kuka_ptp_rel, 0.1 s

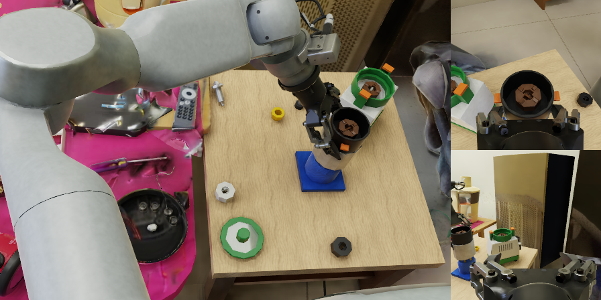R joints -94 69 103 116 26 -29 -76, 304 -467 261, 90 35 -27, 37 -93 2, 97. L joints 151 71 -106 -75 -51 17 54, 459 -151 132, -21 -61 -77, -94 34 -1, 75. Camera 3 205 869, 50 -16 -85, -9 -99 14

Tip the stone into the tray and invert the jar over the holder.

L: PTP_REL {A1 0.45, A2 0.22, A3 0.18, A4 0.63, A5 0.21, A6 -0.53, A7 0.01}
L: GRIP(34.2)
